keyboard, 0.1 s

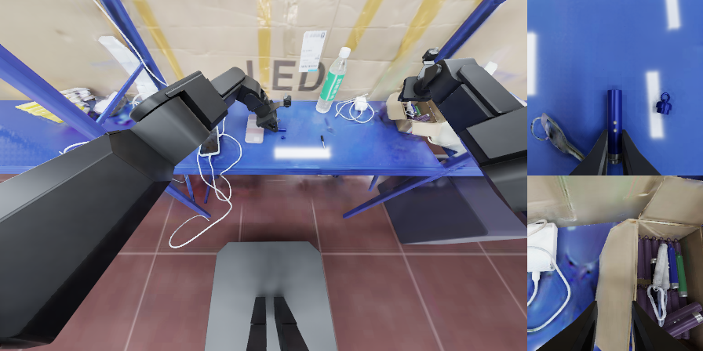R 529 341 522, 25 79 57, 97 -16 -20, 29. L 48 433 461, 51 86 -2, -4 0 -100, 11. Base. Camera 446, 0 87 49, 100 0 0

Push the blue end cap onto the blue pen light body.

R> a9 r3 q2 j1 L> r1 s1 x11
